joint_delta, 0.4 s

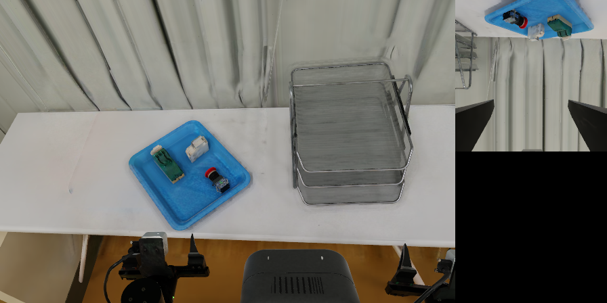R joints 3 24 3 12 3 9, 273 -240 225, 98 2 -21, 2 99 16, 78. L joints -10 35 4 18 -11 -4, 282 241 218, 96 6 -26, -6 100 0, 84. Camera -4 1 916, 58 17 -80, 10 -99 -14

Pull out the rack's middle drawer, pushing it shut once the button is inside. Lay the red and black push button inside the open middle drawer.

R508741559633504685491 L450821645565393387494
